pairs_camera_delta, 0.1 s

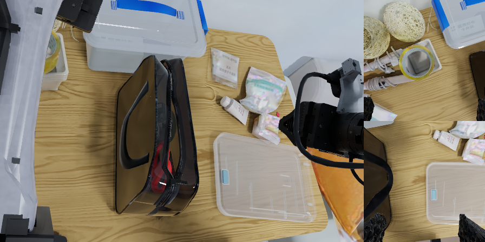R 197 13 597, -40 -4 92, 89 21 40, 66. L -181 -165 477, -28 -7 96, 90 33 29, 94. Camera 718, 39 -40 -83

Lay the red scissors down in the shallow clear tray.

R: position x=-35 y=+7 z=-7 rotation rx=-1.5 ry=-0.9 rz=+2.8 grip=-7
